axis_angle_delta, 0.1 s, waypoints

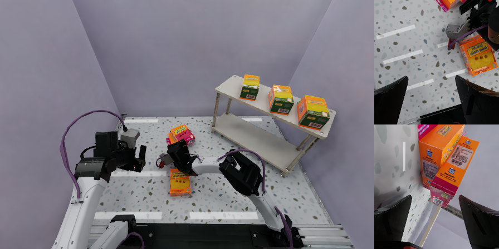R 427 83 60, 87 18 -45, 40 25 88, 87. L 235 286 219, 67 -19 -71, -26 -96 0, 86. Camera -120 45 809, 70 2 -72, 1 -100 -2

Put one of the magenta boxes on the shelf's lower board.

right position: 3.5 0.0 0.5; rotation: 0.63 0.34 -0.69 0.6
left position: -0.1 0.0 -0.1; rotation: -0.04 0.87 0.49 0.8; gripper: 8.7
